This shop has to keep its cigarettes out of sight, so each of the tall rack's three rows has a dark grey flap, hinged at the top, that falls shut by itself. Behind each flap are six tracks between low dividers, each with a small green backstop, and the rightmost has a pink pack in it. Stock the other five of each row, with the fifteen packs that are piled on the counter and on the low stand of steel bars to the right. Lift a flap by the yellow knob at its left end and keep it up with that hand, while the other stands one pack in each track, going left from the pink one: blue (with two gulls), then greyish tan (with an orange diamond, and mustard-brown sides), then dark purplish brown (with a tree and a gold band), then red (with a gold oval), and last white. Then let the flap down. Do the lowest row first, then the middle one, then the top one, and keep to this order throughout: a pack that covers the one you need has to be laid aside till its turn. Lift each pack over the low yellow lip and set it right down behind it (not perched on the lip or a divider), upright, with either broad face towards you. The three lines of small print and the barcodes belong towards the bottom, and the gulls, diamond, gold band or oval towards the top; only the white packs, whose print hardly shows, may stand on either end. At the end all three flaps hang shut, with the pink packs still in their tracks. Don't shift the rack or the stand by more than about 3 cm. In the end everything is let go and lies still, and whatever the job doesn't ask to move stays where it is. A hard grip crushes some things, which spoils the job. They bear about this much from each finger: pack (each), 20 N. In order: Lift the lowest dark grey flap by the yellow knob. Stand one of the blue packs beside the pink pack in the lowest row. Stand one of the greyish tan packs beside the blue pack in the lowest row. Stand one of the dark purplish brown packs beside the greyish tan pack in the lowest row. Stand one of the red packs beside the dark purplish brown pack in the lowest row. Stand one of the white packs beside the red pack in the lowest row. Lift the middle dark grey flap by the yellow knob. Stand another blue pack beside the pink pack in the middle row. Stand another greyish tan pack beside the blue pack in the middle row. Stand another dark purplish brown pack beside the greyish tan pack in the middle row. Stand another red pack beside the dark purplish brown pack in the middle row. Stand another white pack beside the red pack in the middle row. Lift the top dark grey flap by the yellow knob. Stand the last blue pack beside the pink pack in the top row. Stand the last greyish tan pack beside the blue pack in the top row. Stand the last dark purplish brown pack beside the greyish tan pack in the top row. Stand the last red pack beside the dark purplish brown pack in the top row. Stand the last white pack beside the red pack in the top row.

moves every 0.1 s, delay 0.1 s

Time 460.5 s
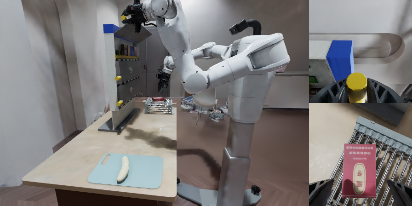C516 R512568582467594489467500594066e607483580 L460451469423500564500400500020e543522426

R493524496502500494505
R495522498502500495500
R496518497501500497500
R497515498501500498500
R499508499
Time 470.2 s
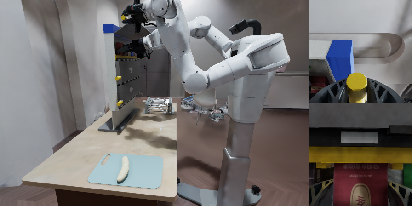C516 R444487512405526517483500401055e574449535 L460451469423500564500400500020e543522426

R500502500
hold
hold
R500501500500500500514
R500501500500500500512
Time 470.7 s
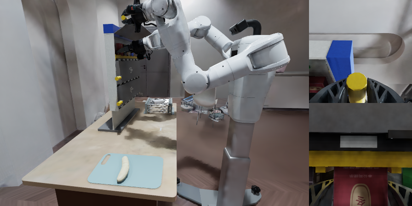C516 R444488512405526516483500401057e574450536 L460451469423500564500400500020e543522426

R500501500500500500508
hold
R510500498
R520500497
R530501499500499497500
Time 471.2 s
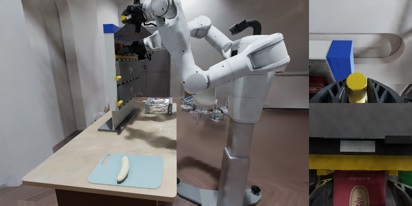C516 R446489511405526516483500401066e575449536 L460451469423500564500400500020e543522426

R535502502499499495500
R524500503
R520505509499499492500
R524513515498498485500
R525513521497497485500
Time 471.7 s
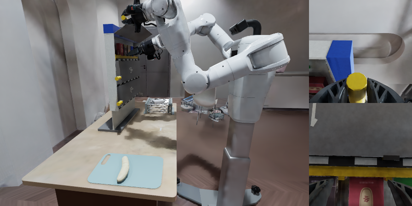C516 R458492512407535515485501401066e583444542 L460451469423500564500400500020e543522426

R523515522497497486500e519503525
R519514520498498489500
R517514519498498490500
R519517521499497489500
R519519524499498489500
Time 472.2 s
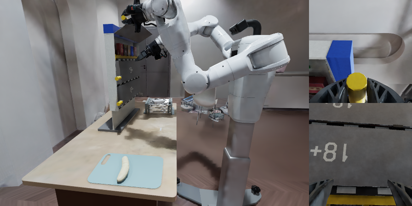C516 R470501523420559508491501400066e592445552 L460451469423500564500400500020e543522426

R511510515499499494500
R511511515499498494500
R515517519499497492500
R517521525499498491500
R510512515499498494500e506509512
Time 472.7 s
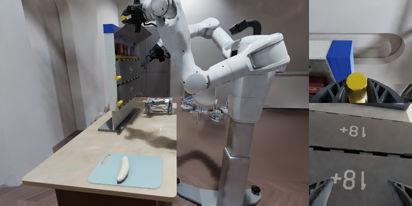C516 R478510532429571504495502400066e597447558 L460451469423500564500400500020e543522426

R510513515500498495500e505510512
R513519519500497493500
R517525523499497490500
R509514515499499494500
R508514515500499495500
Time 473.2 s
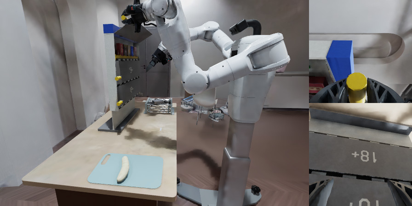C516 R485519541439579502500502400066e599452564 L460451469423500564500400500020e543522426

R512521518500497493500
R515527525499497491500
R509516515499498495500
R509516515500499495500
R512522517500497493500
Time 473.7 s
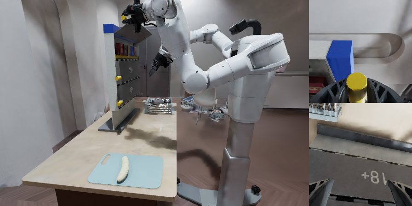C516 R490528550448585499505502400066e600455567 L460451469423500564500400500020e543522426

R514528523500496491500
R509517515500498495500
R508517514500499495500
R510523517500496493500e492498495
R513529523500496491500e489498494
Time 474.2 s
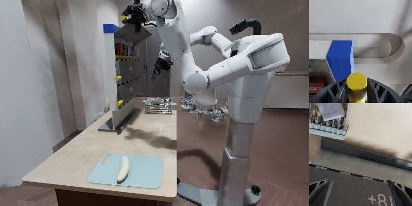C516 R495538558458591497512502401066e599458568 L460451469423500564500400500020e543522426

R508517516502498494500
R508517514501498494500
R510523516501495492500
R513530522501495490500e481503491
R508519513501497494500e485497489
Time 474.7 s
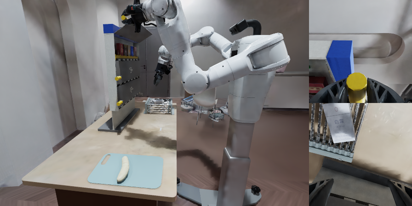C516 R500550566471596495520501402066e594459566 L460451469423500564500400500020e543522426

R507518515503496493500
R509523516502494491500
R510528519502494490500
R509525516501495492500
R506521513501496494500e482509490
